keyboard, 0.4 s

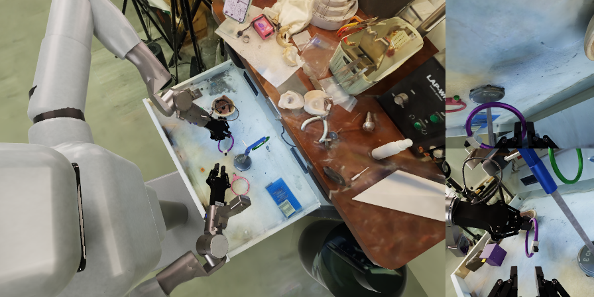R -10 805 135, 8 22 97, 75 63 -20, 21. L 20 824 266, 62 78 -13, 39 -16 91, 6. Camera 924, 0 97 25, 100 0 0

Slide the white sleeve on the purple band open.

R> f1 w1 j1 x1 L> a3 r9 s6 e3 l6 x6
